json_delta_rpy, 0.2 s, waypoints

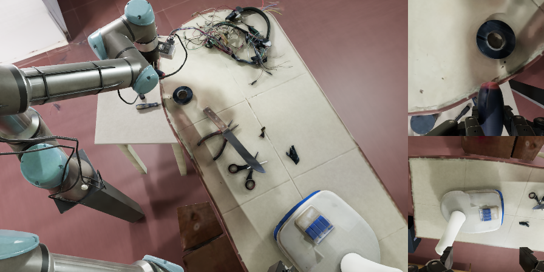R 372 -333 434, 49 -2 -87, 0 100 -2, 87. L 427 433 81, -5 -3 -100, -76 -65 6, 35. Camera 250 -163 1149, 18 27 -95, 83 -55 0

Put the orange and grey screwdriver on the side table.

{"left": {"position": {"x": -60.2, "y": 27.3, "z": -4.0}, "rotation": {"roll": -0.3, "pitch": -1.1, "yaw": -17.6}, "grip": 0.00}}
